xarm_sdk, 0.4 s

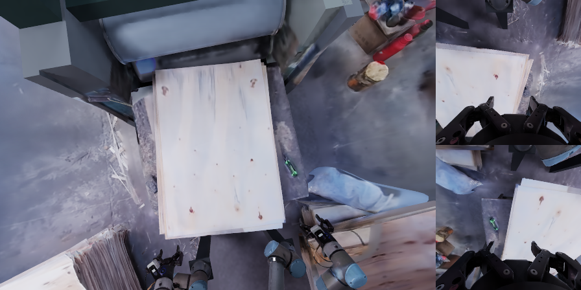R 380 -387 420, 49 2 -87, -3 100 0, 88. L 372 390 401, 45 2 -89, 0 100 2, 88. Camera 778 36 1390, 10 -2 -99, -21 -98 0
right.set_servo_cartesian([379.6, -386.7, 419.7, 179.7, 29.1, -178.4])
right.set_gripper_position(850)
left.set_servo_cartesian([371.9, 389.9, 401.4, 178.9, 26.9, 179.7])
left.set_gripper_position(850)

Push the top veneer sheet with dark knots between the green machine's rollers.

right.set_servo_cartesian([371.4, -367.1, 396.0, 179.1, 30.1, -171.8])
left.set_servo_cartesian([369.5, 379.8, 379.2, 180.0, 28.1, 171.2])
